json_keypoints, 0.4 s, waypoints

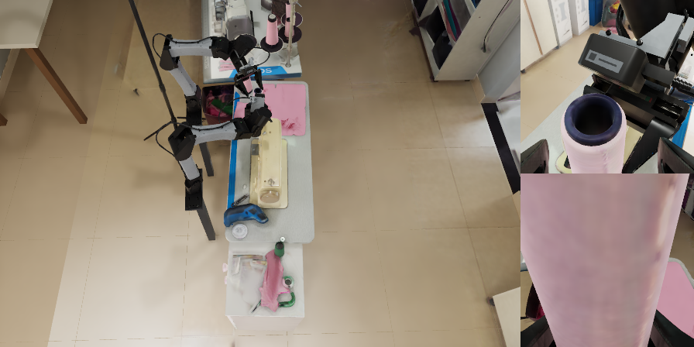R 323 39 271, 14 96 -26, 99 -15 -2, 47. L 311 54 343, 40 -83 -38, -90 -44 2, 70. Camera 262 -1008 1647, 3 45 -89, 100 -8 -1
{"right": {"points": [307.0, -75.4, 302.2, 290.5, 44.3, 271.9, 356.4, 34.3, 270.2]}, "left": {"points": [263.1, 153.9, 389.1, 270.6, 34.1, 344.2, 351.1, 73.3, 342.4]}}

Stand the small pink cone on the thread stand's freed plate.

{"right": {"points": [307.0, -75.4, 302.3, 312.4, 41.0, 271.4, 334.2, 37.7, 270.8]}, "left": {"points": [271.2, 143.3, 379.4, 282.9, 24.5, 333.5, 361.3, 65.9, 332.0]}}
